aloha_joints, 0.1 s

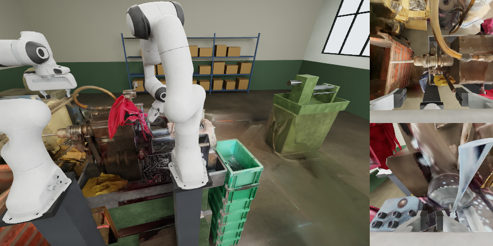R joints 53 15 -37 -149 83 125 -96, 352 -119 103, -13 71 -70, 98 0 -19, 12. L joints 0 -39 0 -159 0 120 45, 326 307 320, -1 0 -100, 0 -100 0, 78. Camera -572 -175 570, 86 -19 -47, -22 -98 0
[-0.003, -0.678, -0.004, -2.774, 0.000, 2.090, 0.778, 1.00, 0.930, 0.268, -0.651, -2.606, 1.440, 2.173, -1.681, 0.16]

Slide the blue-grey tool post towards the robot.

[-0.003, -0.678, -0.004, -2.774, 0.000, 2.090, 0.778, 1.00, 0.941, 0.243, -0.648, -2.641, 1.447, 2.187, -1.691, 0.18]
